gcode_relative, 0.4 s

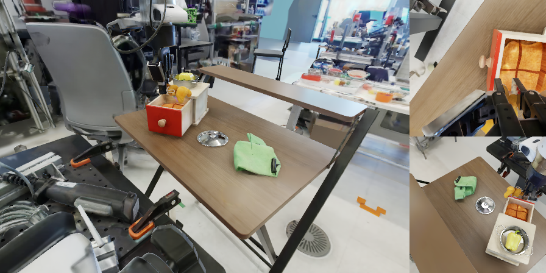R 531 145 154, 0 -2 -100, 80 60 -1, 17. Camera 184 -369 355, 62 60 -51, 72 -70 4

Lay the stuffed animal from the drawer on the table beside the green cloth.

G91 G1 X-30.4 Y-74.7 Z-25.6 A0.4 B-0.2 C14.4 S0.4
